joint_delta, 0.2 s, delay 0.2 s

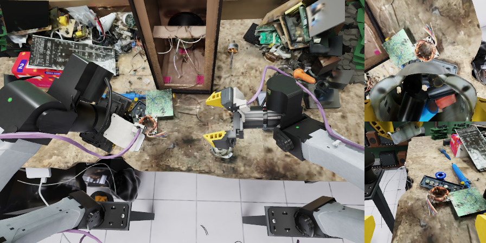R joints 27 77 36 18 -57 -17, 239 -33 209, 7 97 -22, 100 -8 -4, 93. L joints -32 69 76 -77 -1 85, 209 184 248, 31 -17 -93, -84 41 -36, 75. Camera 0 -6 726, 41 7 -91, 3 -100 -7

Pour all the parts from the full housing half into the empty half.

R575632494907406742501 L415470526559588601459
